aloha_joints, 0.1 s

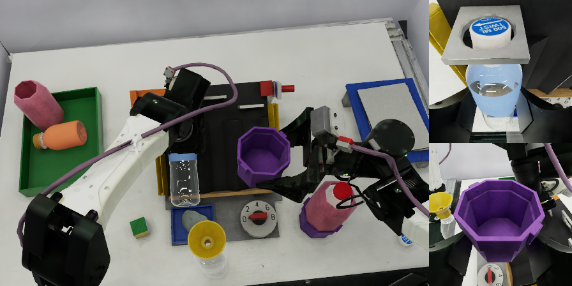R joints 20 67 41 27 -60 2, 251 -57 280, 18 98 0, 98 -18 0, 75. L joints -32 113 97 -54 -12 -27, 372 94 122, 40 -1 -92, -5 -100 -1, 53. Camera 5 46 888, 43 -3 -90, -10 -99 -2
[-0.565, 1.968, 1.696, -0.945, -0.203, -0.477, 0.61, 0.355, 1.171, 0.710, 0.472, -1.047, 0.029, 0.87]

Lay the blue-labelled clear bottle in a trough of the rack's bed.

[-0.558, 1.989, 1.739, -0.967, -0.201, -0.463, 0.15, 0.355, 1.171, 0.710, 0.472, -1.047, 0.029, 0.40]
